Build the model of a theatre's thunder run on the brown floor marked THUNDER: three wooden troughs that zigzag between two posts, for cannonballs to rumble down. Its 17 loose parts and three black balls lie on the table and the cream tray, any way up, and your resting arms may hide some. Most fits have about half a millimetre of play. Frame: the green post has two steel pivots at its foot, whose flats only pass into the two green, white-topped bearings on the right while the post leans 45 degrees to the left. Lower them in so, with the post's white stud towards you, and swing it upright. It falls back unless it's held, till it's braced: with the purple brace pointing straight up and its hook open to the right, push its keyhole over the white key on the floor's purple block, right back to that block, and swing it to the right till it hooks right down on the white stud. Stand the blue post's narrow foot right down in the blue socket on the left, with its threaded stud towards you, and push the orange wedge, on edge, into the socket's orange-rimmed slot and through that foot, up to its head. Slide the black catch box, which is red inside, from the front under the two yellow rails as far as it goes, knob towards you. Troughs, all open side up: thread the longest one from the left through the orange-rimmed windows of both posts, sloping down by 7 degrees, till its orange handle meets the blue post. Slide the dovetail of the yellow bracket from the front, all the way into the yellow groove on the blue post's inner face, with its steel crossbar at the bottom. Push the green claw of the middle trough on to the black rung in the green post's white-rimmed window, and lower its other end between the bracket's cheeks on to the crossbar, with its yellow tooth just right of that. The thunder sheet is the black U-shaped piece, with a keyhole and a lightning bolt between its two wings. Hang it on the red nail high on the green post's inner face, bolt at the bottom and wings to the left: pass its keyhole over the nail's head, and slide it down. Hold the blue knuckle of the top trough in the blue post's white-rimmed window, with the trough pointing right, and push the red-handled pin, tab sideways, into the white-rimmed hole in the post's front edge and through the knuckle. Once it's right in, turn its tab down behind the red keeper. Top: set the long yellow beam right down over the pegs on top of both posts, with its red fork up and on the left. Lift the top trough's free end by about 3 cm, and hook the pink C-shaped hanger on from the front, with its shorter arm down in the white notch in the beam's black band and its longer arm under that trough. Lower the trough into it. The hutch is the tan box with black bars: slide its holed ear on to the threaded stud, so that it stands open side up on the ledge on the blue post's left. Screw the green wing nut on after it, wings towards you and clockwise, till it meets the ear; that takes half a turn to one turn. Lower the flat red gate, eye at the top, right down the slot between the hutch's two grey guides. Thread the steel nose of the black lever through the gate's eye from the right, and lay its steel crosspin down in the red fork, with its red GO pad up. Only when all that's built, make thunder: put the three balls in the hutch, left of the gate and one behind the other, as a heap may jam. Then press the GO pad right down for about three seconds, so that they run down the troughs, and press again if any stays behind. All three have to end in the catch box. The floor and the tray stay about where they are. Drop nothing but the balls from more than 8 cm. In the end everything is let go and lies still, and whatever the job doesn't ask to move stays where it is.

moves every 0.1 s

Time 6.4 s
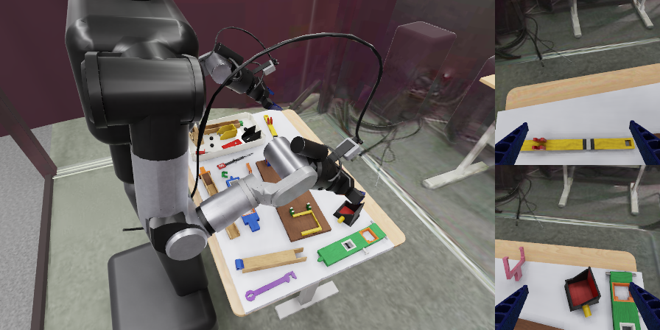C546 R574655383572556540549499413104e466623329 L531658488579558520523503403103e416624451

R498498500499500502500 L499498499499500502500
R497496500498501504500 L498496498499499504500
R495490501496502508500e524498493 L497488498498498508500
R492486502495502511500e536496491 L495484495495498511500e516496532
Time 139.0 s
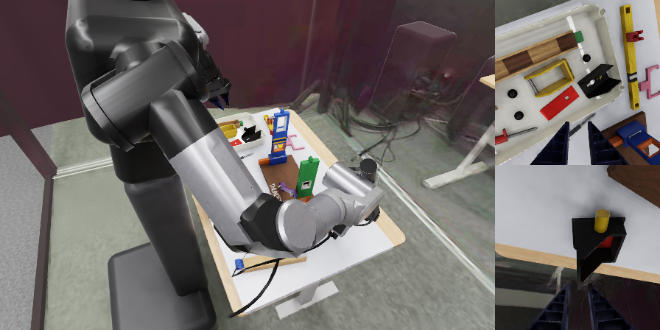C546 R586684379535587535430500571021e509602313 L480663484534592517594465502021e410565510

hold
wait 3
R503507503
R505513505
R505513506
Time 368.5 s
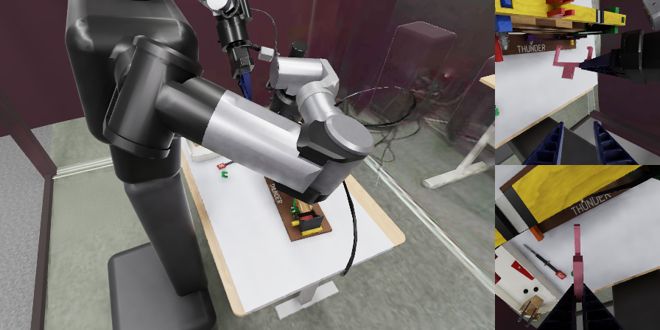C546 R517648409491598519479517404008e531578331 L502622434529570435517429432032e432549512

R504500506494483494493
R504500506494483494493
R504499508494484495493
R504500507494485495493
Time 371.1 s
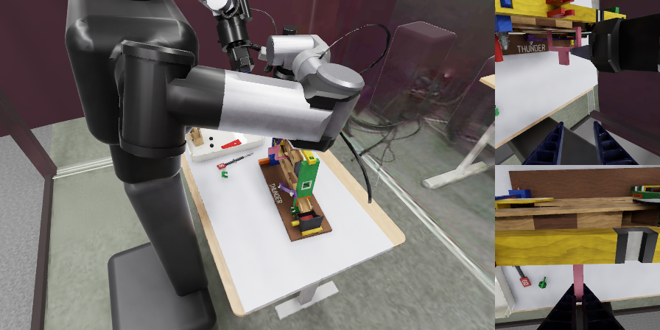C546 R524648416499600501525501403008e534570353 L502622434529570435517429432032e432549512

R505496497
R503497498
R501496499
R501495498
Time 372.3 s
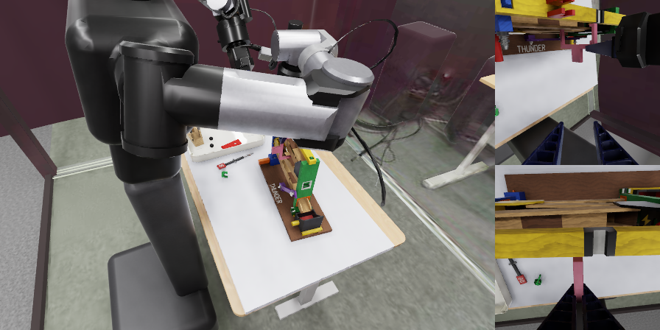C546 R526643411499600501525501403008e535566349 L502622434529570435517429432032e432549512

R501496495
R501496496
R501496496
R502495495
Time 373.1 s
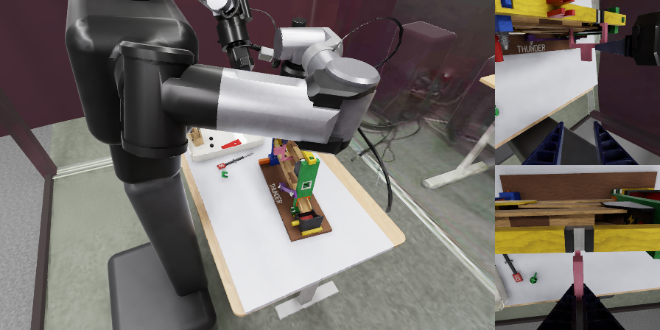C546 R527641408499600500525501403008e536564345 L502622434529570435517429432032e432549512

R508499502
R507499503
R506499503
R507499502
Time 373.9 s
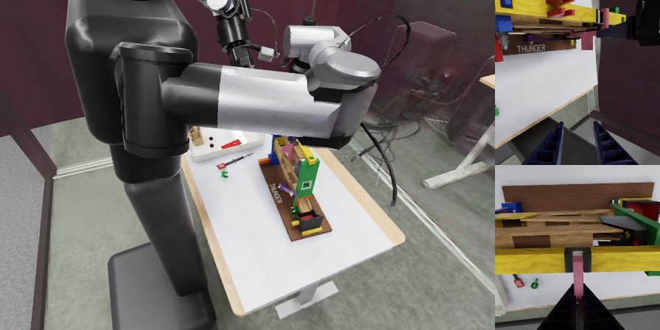C546 R533641409499600500525501403008e536562346 L502622434529570435517429432032e432549512

R506500502
R506500502
R504500502
hold
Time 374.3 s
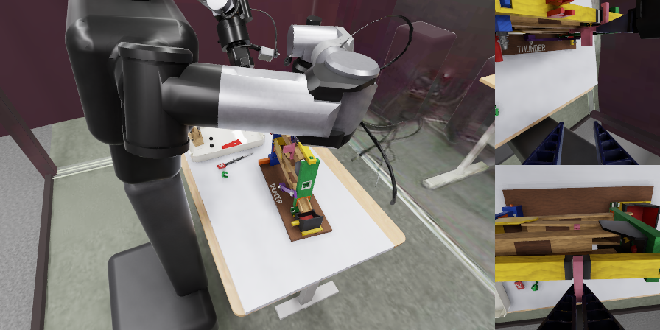C546 R534641409499600500525501403008e536562347 L502622434529570435517429432032e432549512

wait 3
R500501500
R499503500
R498505500
R498506500
R498505499
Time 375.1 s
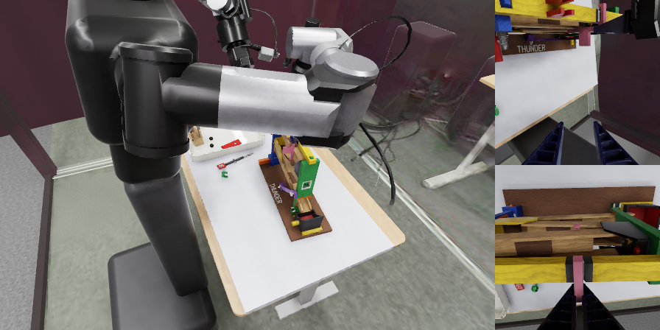C546 R534642410500600501525501403008e536563347 L502622434529570435517429432032e432549512

R497504499
R497504499
R498504499
R499504499
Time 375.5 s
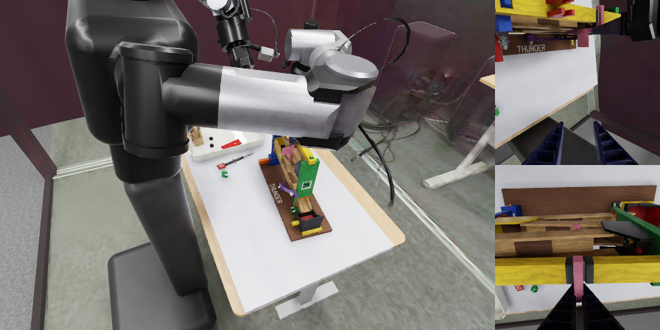C546 R534643409500600501525501403008e536564347 L502622434529570435517429432032e432549512

R499504500
R500504500
R500504499
R500503499
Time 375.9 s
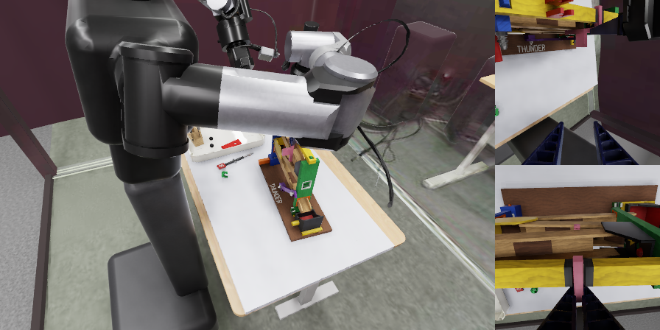C546 R534644410499600501525501403008e536564347 L502622434529570435517429432032e432549512

R500502499
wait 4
R500500500
hold
R500499500
R499498500
hold
hold
hold
R500499500500500500514
R500499500500500500508
R500499500500500500506
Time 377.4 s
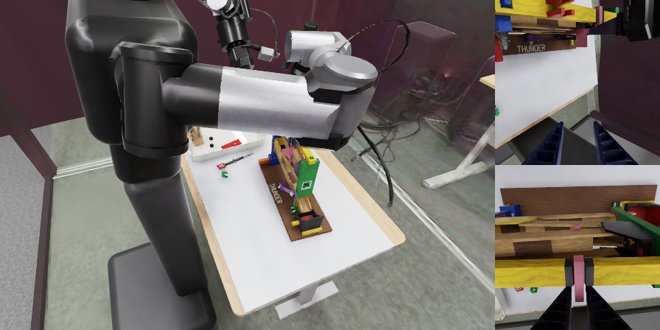C546 R533644409499600500525500403016e536564347 L502622434529570435517429432032e432549512

hold
hold
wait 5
R500494500 L503496503500499500520
R500489500 L506491506500499501520
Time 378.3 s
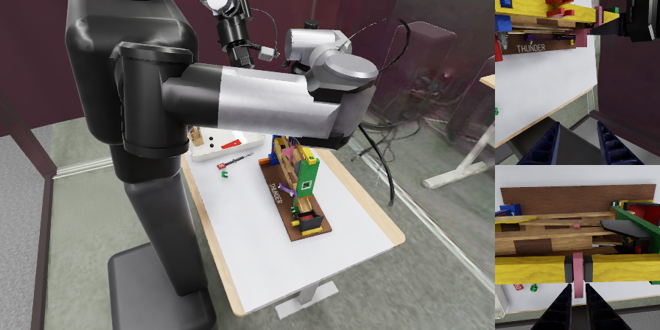C546 R533642409499600500525500403016e536563347 L503621434529570435518429432044e431549512

R501483501 L509486513499495503513
R500480500 L510483519499492505500
R501482501 L500489522498490509500
R501485501 L492495522497488511500
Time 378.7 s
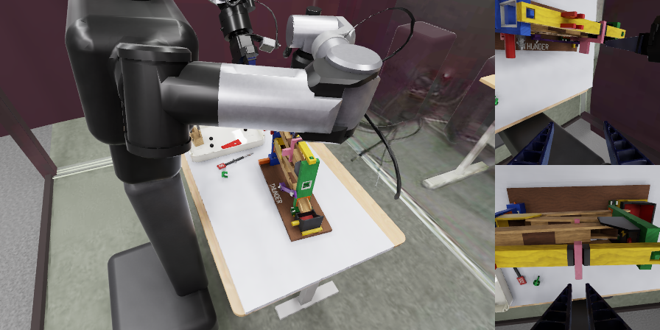C546 R533635409499600500525500403016e536560347 L504616441529571436533430437052e428546512

R500492500 L482505520497486512500
R500497500 L475511518497485512500
L469515514496486512500
L469516513496487512500
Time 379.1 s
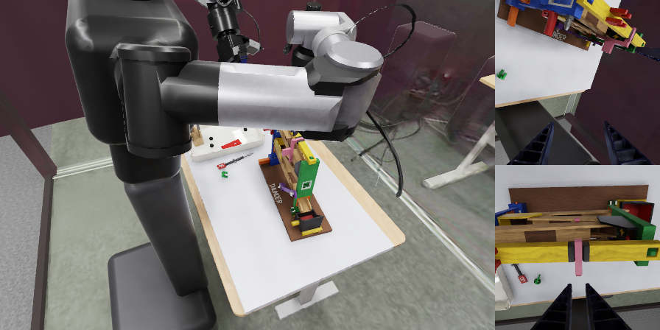C546 R533633409499600500525501403016e536559347 L494620448530573438556434449052e419541511

L480511508498492508500
L480512508498491507500
Re500493500 L475516510497489509500
Re500493500 L477514509498491508500
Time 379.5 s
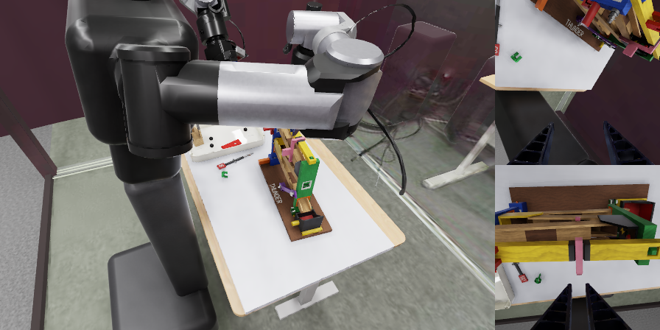C546 R533633409499600501525501403016e536558347 L485626452530574440569440460052e414537509

L478514508498491507500
L474517509497489509500
L476516508497491508500
L478515508498491508500
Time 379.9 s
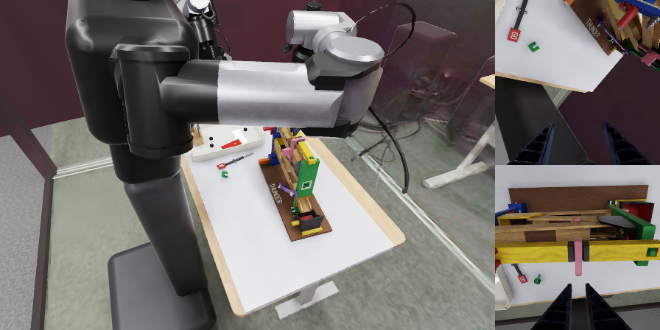C546 R533633409499600500525501403016e536557347 L477632455529575441580447472052e410535508

L474519511498488509500
L477516509498490508500
L476517509497490508500
L475520512497489508500
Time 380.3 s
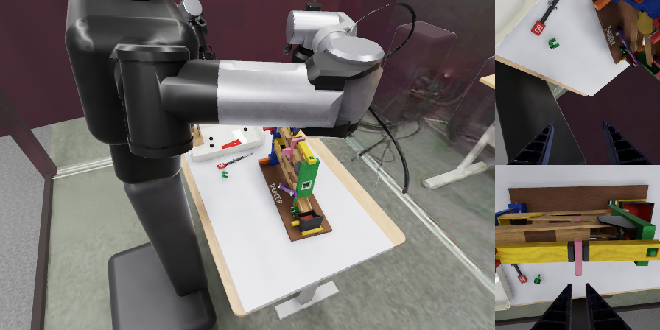C546 R533633409499600500525501403016e536557347 L467639459529576442588455486052e408534507

L476520512498490508500
L477519511499490508500
L475521512498488508500
L477520511498490508500
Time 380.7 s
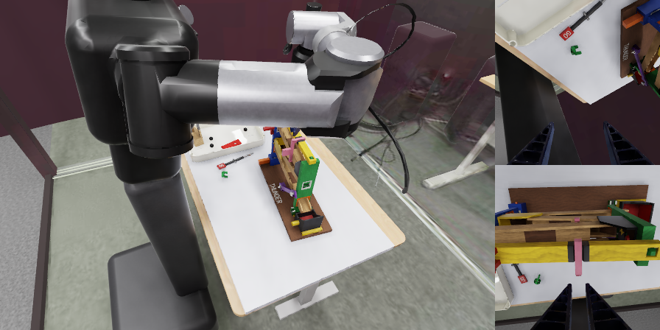C546 R533633409499600500525501403016e536557347 L458647463529578444594465500052e407535507

L477521512498490508500
L477523512497489508500
L476523512498490508500
L478523512498490507500
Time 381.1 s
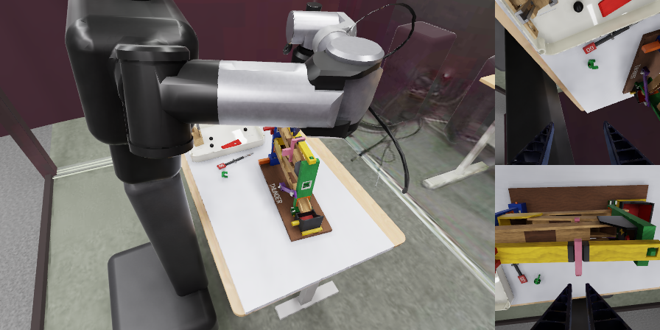C546 R533633409499600500525501403016e536557347 L449655468529579446596475515052e408539509

L478525514498489508500
L478524514498490508500
L481524515498490507500
L481527516498489507500
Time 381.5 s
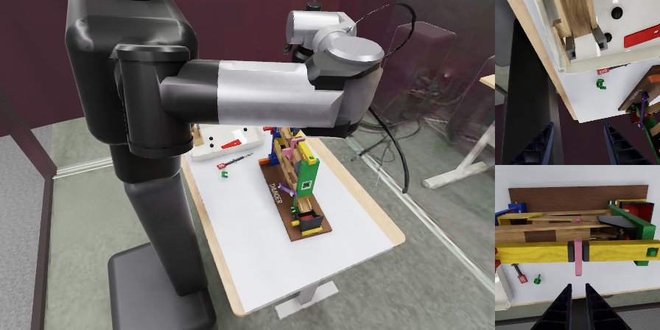C546 R533633409499600500525501403016e536557347 L442665473529580447594486530052e408546510

L483527517498490507500
L488528519498491506500
L493529522499491506500
L495527522499492505500
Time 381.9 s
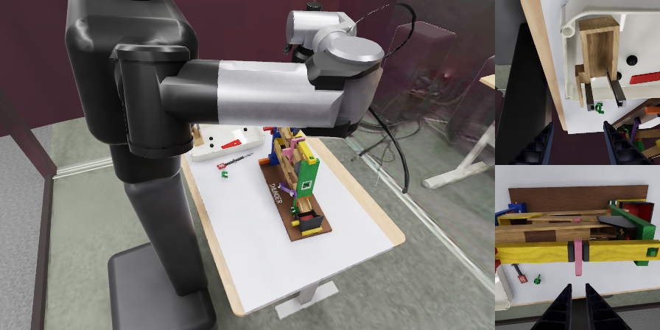C546 R533633409499600500525501403016e536557347 L437677481528581449590495542052e407556510

L497515514499496503500
L501512512500497502500
L504513512500497501500e494516497
L504513512500498501500e493518496
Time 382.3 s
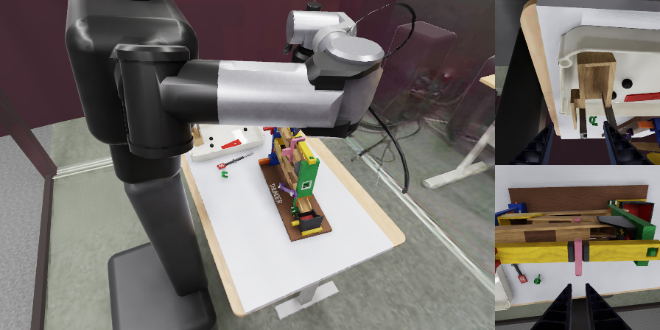C546 R533633409499600500525501403016e536557347 L438682485528581449589498546052e407563510

L503511512500498501500
Re500495500 L504509510500498501500
Re500495500 L503507507
L503505505
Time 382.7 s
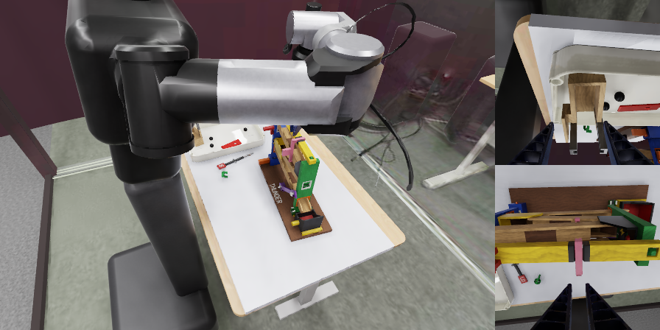C546 R533633409499600500525501403016e536556347 L439686488528582450587499548052e406568509

L503504505e494508497
L504504505500499500500e493508496
L504504506
L502503504
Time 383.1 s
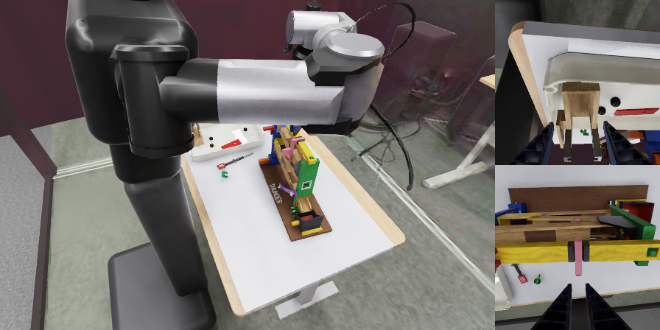C546 R533633409499600500525501403016e536556347 L440687490529582450587500549052e405570508

L502501503
L503500502
hold
hold
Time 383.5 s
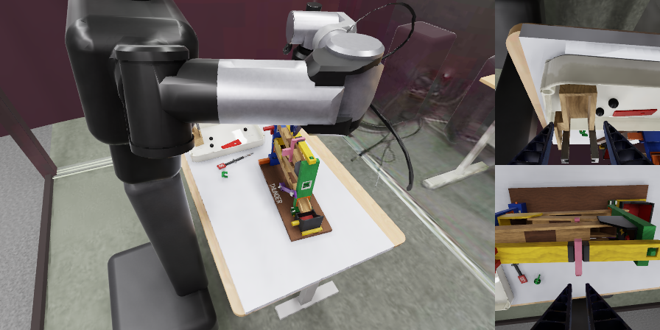C546 R533633409499600500525501403016e536556347 L440688490529582450587500549052e405571508

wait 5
L502506495
L505510491
L505510490
L504508493
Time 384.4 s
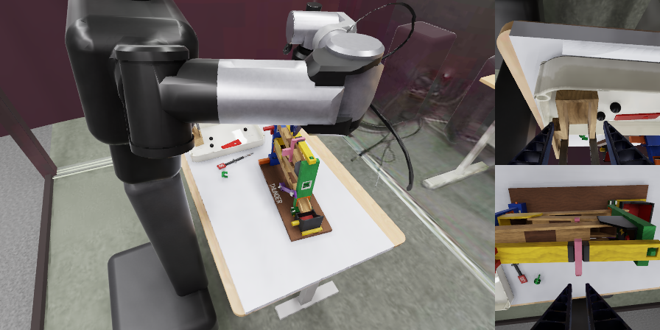C546 R533633409499600500525501403016e536556347 L442691488529582450587500549052e406574508

L503507494
L503507496
L502507498e495507496
L502506498e495507496
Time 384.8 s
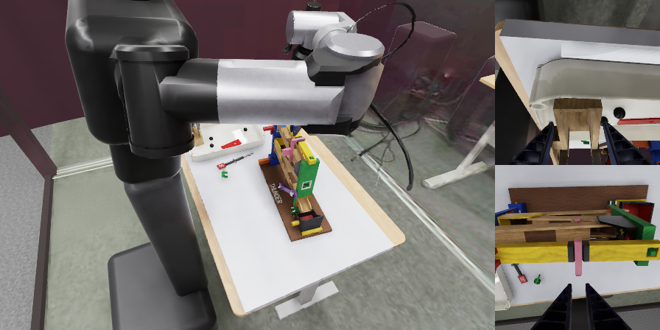C546 R533633409499600500525501403016e536556347 L443694486528582450587500549052e406576507

L502505498
L501505498
L501503499
hold
